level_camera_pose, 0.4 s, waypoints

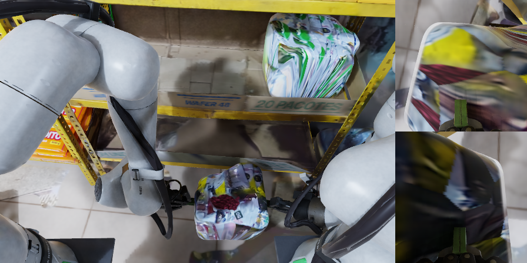R 249 964 379, -70 60 39, 64 77 -3, 0. L -6 965 385, 75 64 16, 60 -76 26, 0. Camera 1230, 1 82 58, 100 -1 0
R562741345430560539564577497000 L498741346575564516560424526000

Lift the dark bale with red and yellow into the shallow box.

R553716345422551538555583501000 L496716347580558515554420525000
